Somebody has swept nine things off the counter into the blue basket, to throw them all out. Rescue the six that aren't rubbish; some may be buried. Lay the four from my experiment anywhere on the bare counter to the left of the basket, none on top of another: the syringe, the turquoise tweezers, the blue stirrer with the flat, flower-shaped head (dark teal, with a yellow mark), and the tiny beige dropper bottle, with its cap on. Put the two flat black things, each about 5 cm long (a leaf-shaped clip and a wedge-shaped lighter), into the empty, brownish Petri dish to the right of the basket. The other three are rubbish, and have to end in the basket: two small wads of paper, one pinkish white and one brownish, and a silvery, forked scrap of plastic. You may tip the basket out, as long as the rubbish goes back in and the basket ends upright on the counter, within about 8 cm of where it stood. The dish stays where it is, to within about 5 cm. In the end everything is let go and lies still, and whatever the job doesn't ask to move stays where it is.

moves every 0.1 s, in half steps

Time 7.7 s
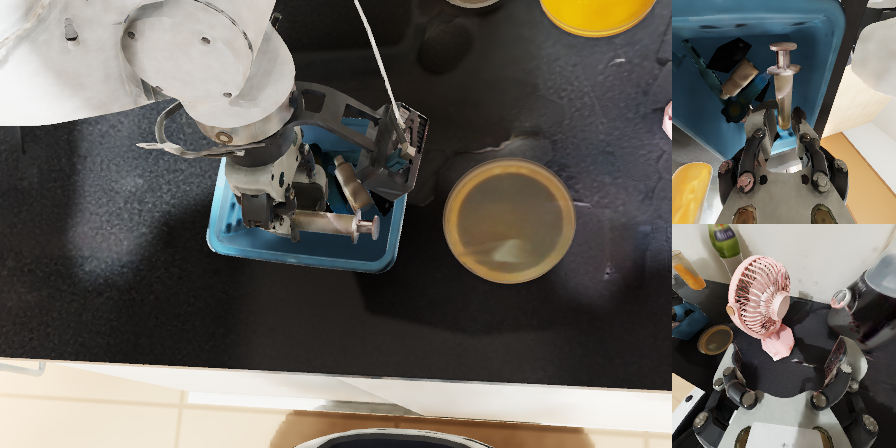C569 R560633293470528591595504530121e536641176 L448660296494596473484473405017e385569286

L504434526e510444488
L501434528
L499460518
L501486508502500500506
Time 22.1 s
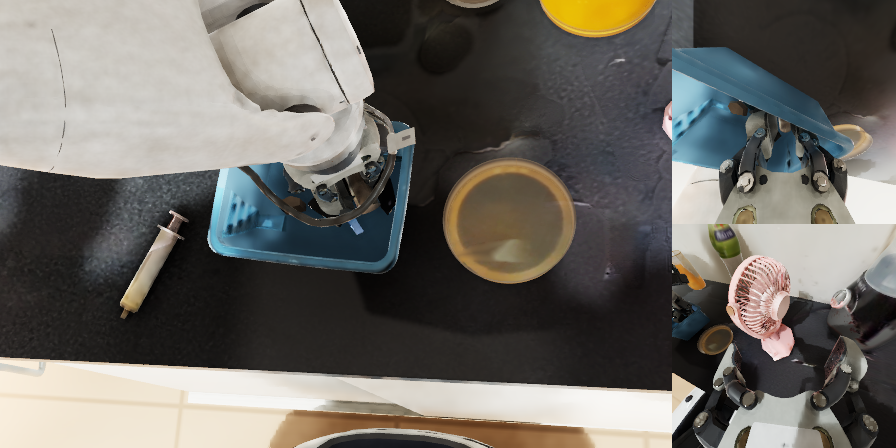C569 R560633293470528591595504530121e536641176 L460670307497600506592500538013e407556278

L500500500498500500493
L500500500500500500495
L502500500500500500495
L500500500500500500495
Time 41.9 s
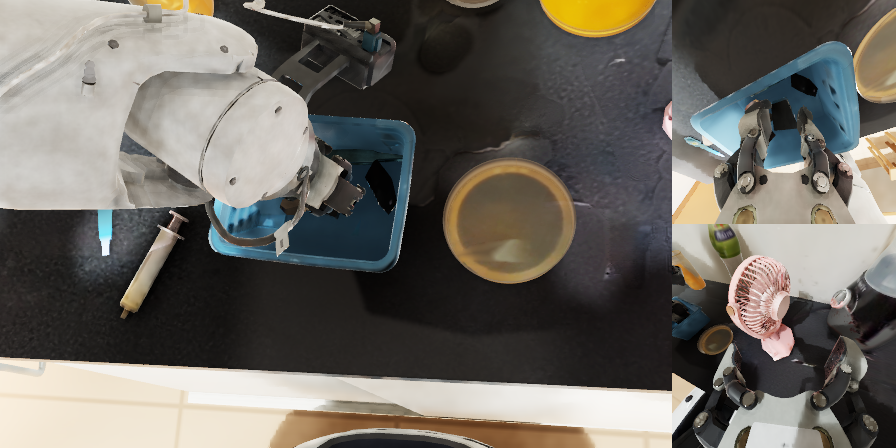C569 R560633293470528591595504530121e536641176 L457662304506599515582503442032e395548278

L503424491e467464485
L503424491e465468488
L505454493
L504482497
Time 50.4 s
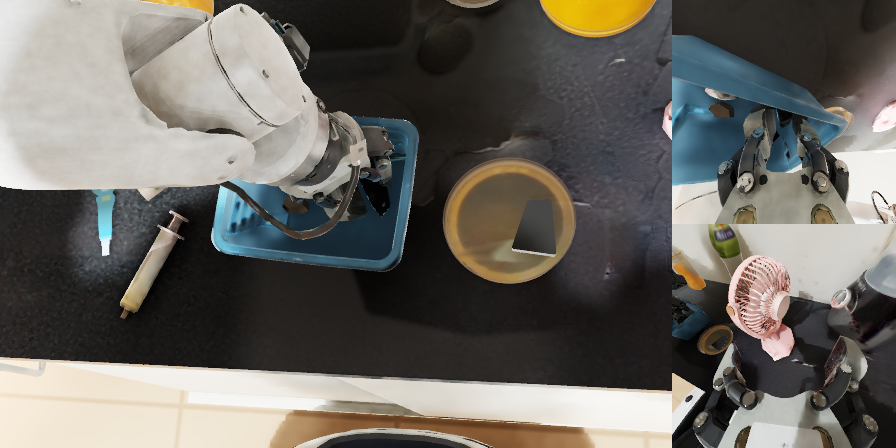C569 R560633293470528591595504530121e536641176 L465667306522597509591476535019e390557283

L485442495
L480432489
L478426490
L478426490
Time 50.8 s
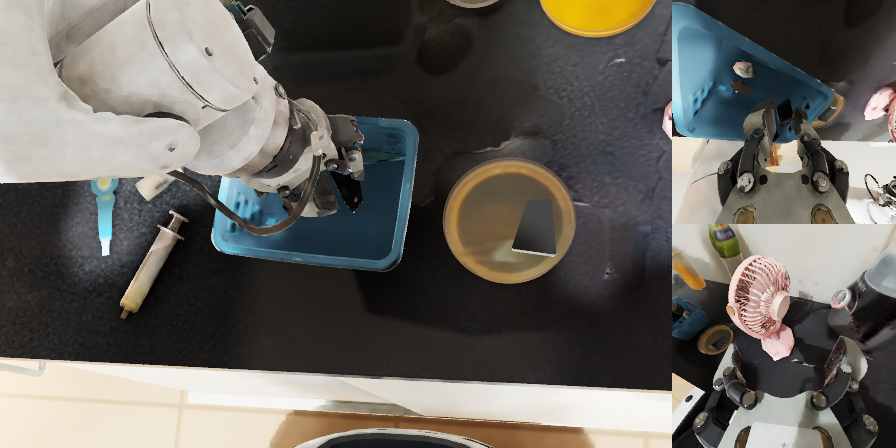C569 R560633293470528591595504530121e536641176 L460655304522597509591477535019e384549280

L489454496
L498482500e498482490
Le505490495
hold
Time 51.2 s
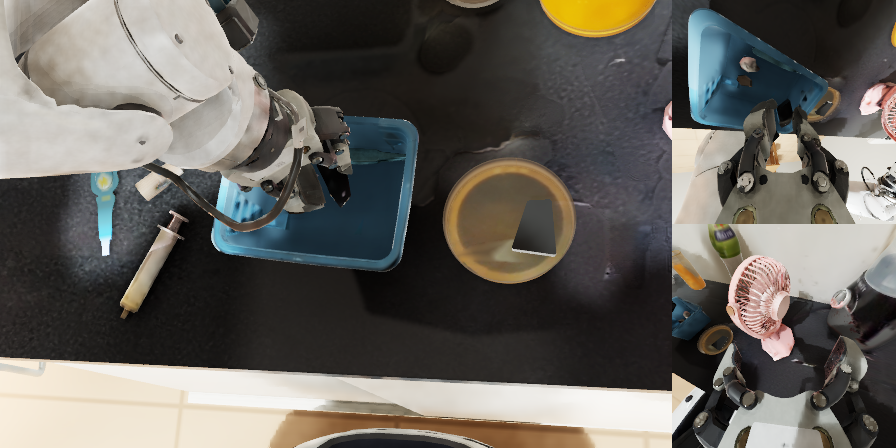C569 R560633293470528591595504530121e536641176 L460651303522597510591476535019e383545278

hold
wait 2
L525498494501524508500
L549498489503546516500
L569496488503554516500
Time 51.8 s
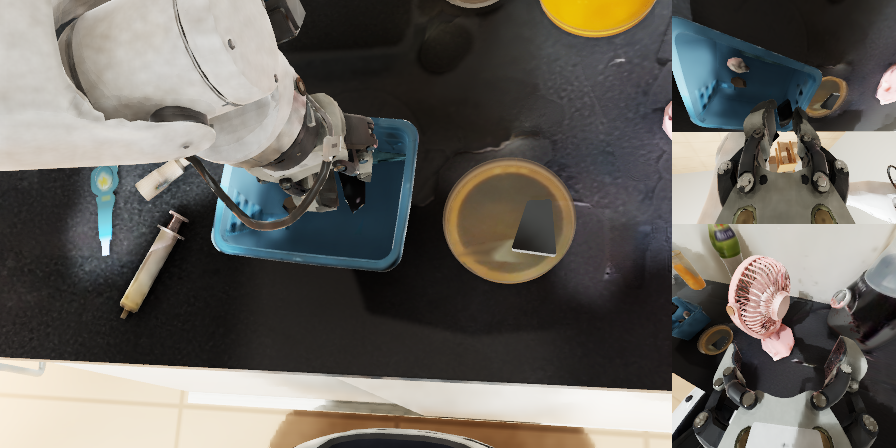C569 R560633293470528591595504530121e536641176 L465651302516598506598483513019e391546278

L567496490501554516500e602500478
L569502490501554518500e610502469
L565508499507554519500
L562526495504540513500
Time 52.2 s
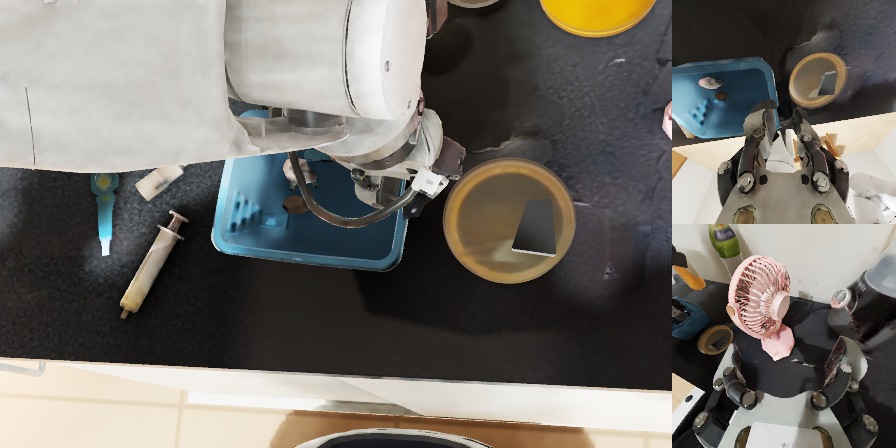C569 R560633293470528591595504530121e536641176 L479652299506600503597495475019e411549273

L556538494502528510500
L552556493501522508500
L554566493501518506500e542590509
L535566494500510502500e514594522
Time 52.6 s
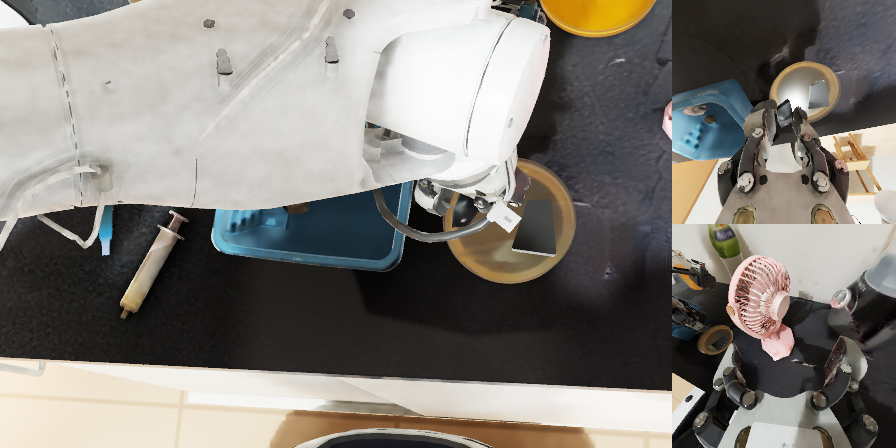C569 R560633293470528591595504530121e536641176 L488662299500600505592502460019e423561272

L526562485
L511542492
L506526497
L504510499
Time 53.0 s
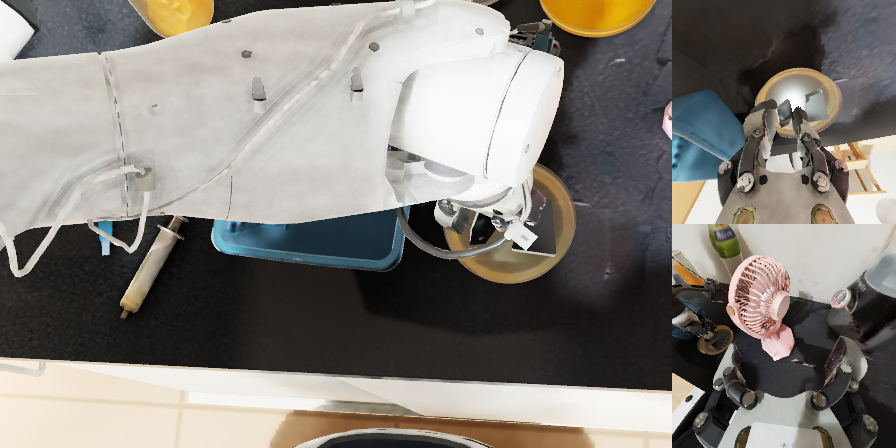C569 R560633293470528591595504530121e536641176 L490670298501600503592500460019e423570274

L502504500
hold
hold
L502500502500500500514
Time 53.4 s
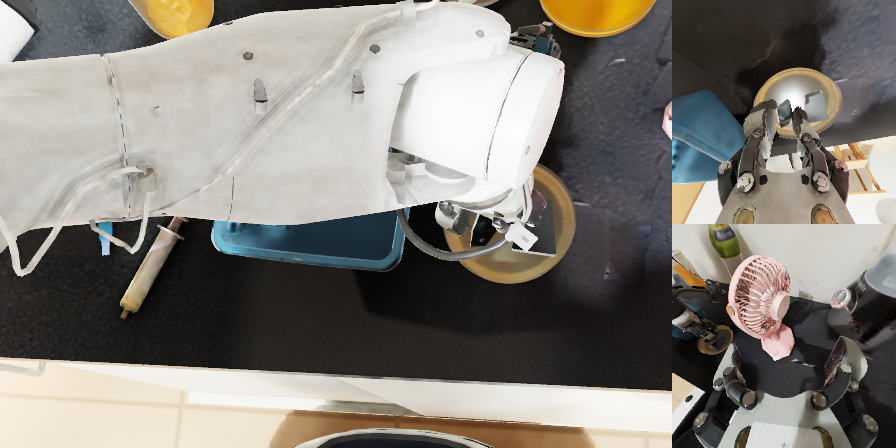C569 R560633293470528591595504530121e536641176 L490670298501600503592500460021e423571274

L502500500500500500510
L500500498500500500506
hold
hold
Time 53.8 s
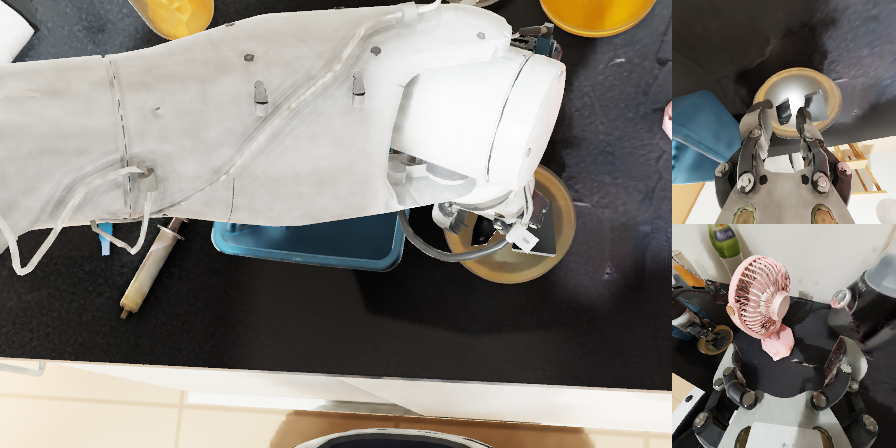C569 R560633293470528591595504530121e536641176 L490670297501600503592500460029e422570274

hold
L498466502
L496432503500502500500
L481412505500522500500
L465412506500540502500
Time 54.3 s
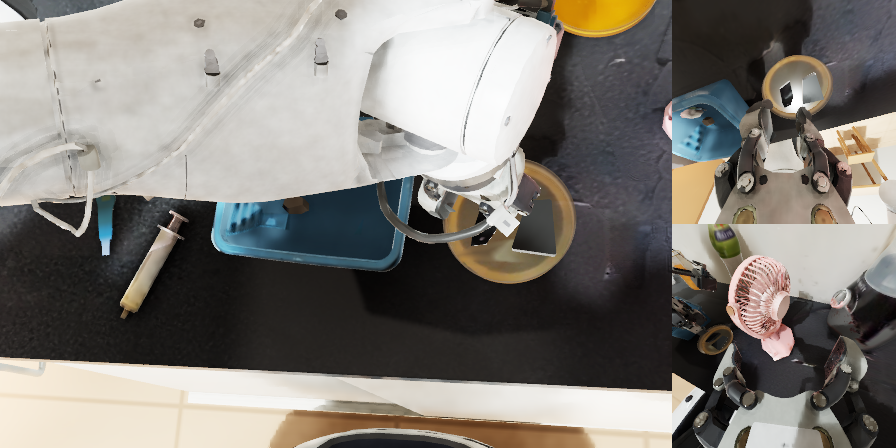C569 R560633293470528591595504530121e536641176 L488658298501600502587500450029e418562274

L445432512502550502500e438448517
L437454511500556502500e429466525
L431480502496560503505
L430494504498562502505
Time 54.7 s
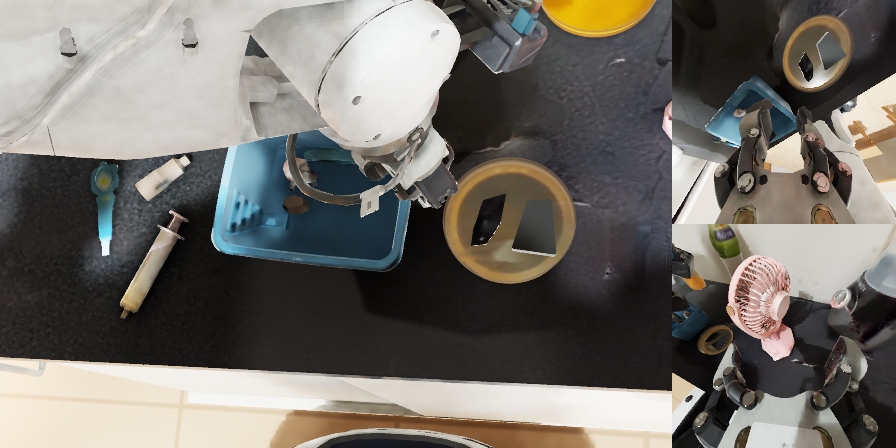C569 R560633293470528591595504530121e536641176 L476650300502600502559501419032e406554277

L426500507499560504506
L426502509499558504500e436492515
L426500507499558504500e434498516
L431502502496558501500
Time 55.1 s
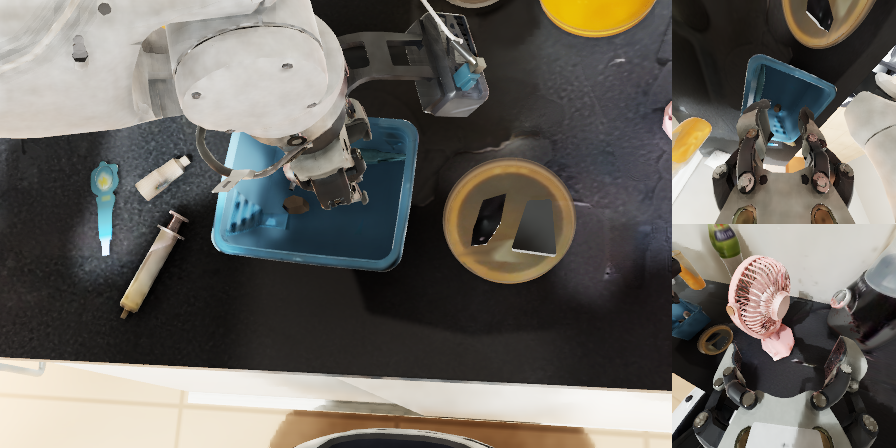C569 R560633293470528591595504530121e536641176 L461650302500600501518501402036e394551280

L432502504496560503505
L428500508498560502505
L456500504500534502500
L484500499500508502500e484506503
